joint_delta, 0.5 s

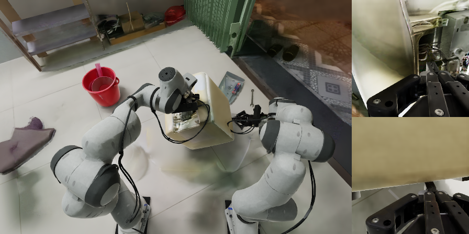R joints -4 19 -18 -131 79 102 27, 523 -268 156, 28 89 -37, 96 -26 9, 0. L joints -48 -13 17 -127 -7 136 -26, 491 -3 368, 25 -32 -91, 2 95 -32, 0. Camera -111 41 1218, 52 4 -86, 4 -100 -2

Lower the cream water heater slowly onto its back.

R477552498530495469473500 L493586436615600425380500
